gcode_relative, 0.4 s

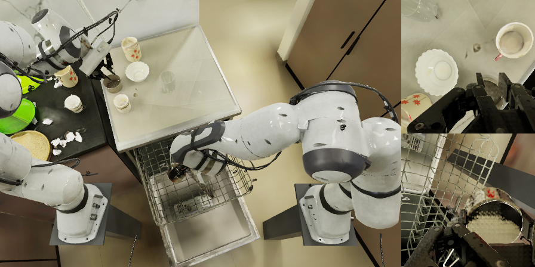R 116 108 8, -21 49 -85, -63 60 50, 67. L 499 399 157, 6 -33 -94, -77 58 -26, 26. Camera -191 17 1051, 42 0 -91, 0 -100 0

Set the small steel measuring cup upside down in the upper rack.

T1 G91 G1 X-37.7 Y4.3 Z-114.6 A-14.9 B-6.8 C0.1 S27.7
T2 G91 G1 X16.6 Y52.3 Z-13.8 A14.0 B0.8 C-0.8 S26.3
